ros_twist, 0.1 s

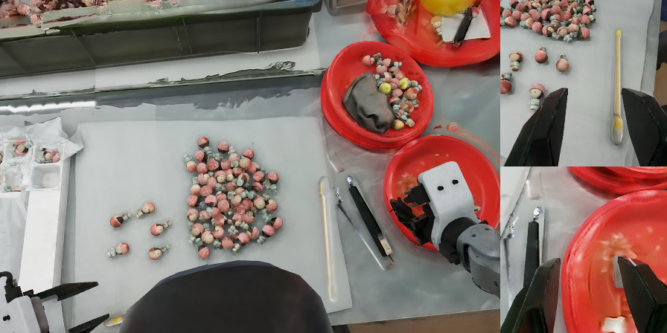R 200 -262 53, 65 14 -75, 21 -98 0, 41. L 129 201 73, 22 -87 -43, -97 -24 1, 40. Camera 98 -4 675, 29 -5 -95, -17 -99 0

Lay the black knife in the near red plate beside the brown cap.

right_twist: {linear: {x: -0.016, y: 0.051, z: 0.005}, angular: {x: 0.00, y: 0.00, z: 0.00}}
right_gripper: {position: 0.043}
left_twist: {linear: {x: 0.000, y: 0.000, z: 0.000}, angular: {x: 0.00, y: 0.00, z: 0.00}}
left_gripper: {position: 0.040}
